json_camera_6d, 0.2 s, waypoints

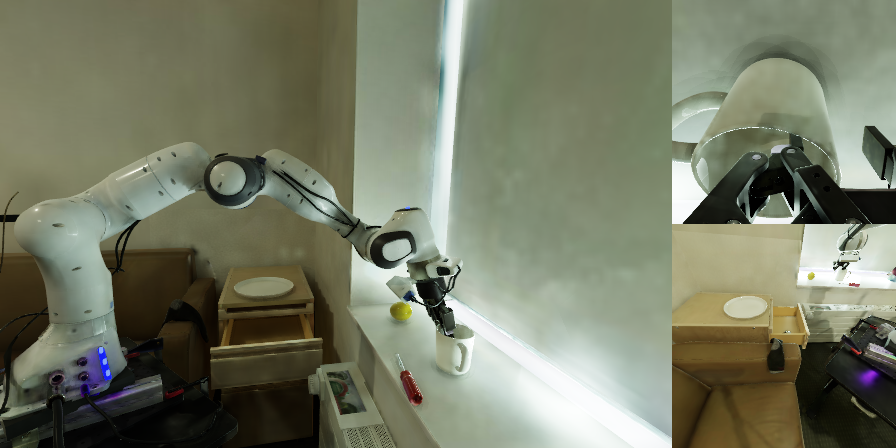R 286 289 865, 30 95 11, -11 -8 99, 49. Camera 520, 2 -99 -14
{"arm": {"position": [0.286, 0.289, 0.865], "rotation": [-0.948, 0.307, -0.082, -0.112, -0.083, 0.990], "gripper": 0.049}}

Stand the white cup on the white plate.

{"arm": {"position": [0.295, 0.280, 0.861], "rotation": [-0.938, 0.335, -0.084, -0.119, -0.086, 0.989], "gripper": 0.050}}
